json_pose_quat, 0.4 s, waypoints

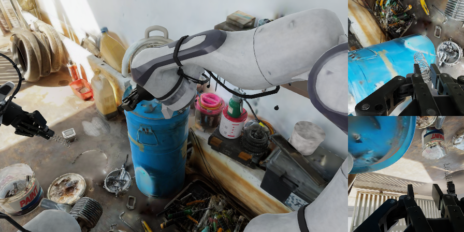R 543 144 616, 25 69 -68, -95 32 -2, 33. L 481 410 531, 2 -67 -75, 5 75 -66, 20. Camera -110 5 1150, 74 -4 -67, -3 -100 2
{"right": {"position": [0.543, 0.144, 0.616], "rotation": [0.329, -0.541, 0.741, 0.224], "gripper": 0.033}, "left": {"position": [0.481, 0.410, 0.531], "rotation": [0.019, 0.018, 0.934, -0.356], "gripper": 0.020}}

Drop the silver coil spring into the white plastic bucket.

{"right": {"position": [0.572, 0.076, 0.616], "rotation": [0.255, -0.420, 0.861, 0.128]}, "left": {"position": [0.482, 0.507, 0.457], "rotation": [-0.071, 0.013, 0.980, -0.186], "gripper": 0.000}}
